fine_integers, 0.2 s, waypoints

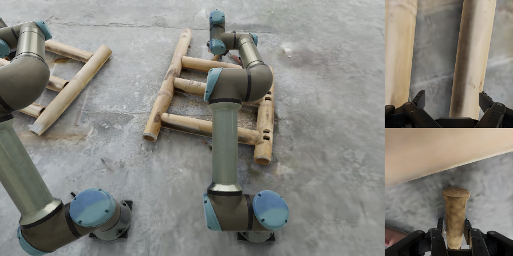R 931 -182 21, 27 -14 -95, 45 89 0, 35. L 634 746 116, 0 0 -100, 97 -24 0, 87. Camera -155 -17 952, 52 -1 -85, 1 -100 2
93134,-18242,2079,6517,27594,-1087,3457,63440,74616,11631,24765,19300,49,8697

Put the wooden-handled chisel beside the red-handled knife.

93130,-18343,1920,6531,27606,-1004,5356,63430,74591,11650,24765,19300,53,8760
